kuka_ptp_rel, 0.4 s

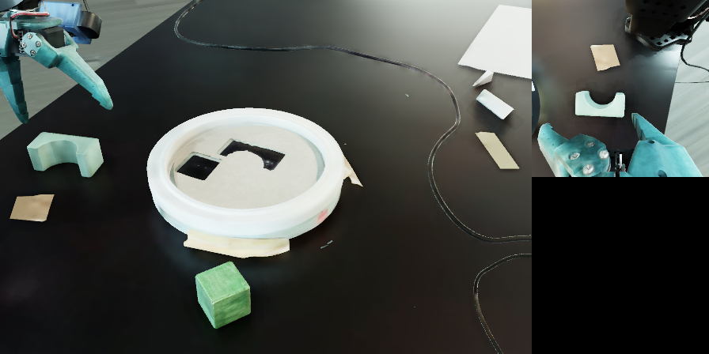R joints -88 -3 22 84 -77, 19 145 50, 1 -25 -97, -99 -11 2, 81. Camera 352 -222 306, -22 77 -60, 96 27 -1

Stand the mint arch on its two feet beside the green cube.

PTP_REL {A1 -0.22, A2 1.59, A3 8.41, A4 -9.87, A5 -0.49}
GRIP(81.0)
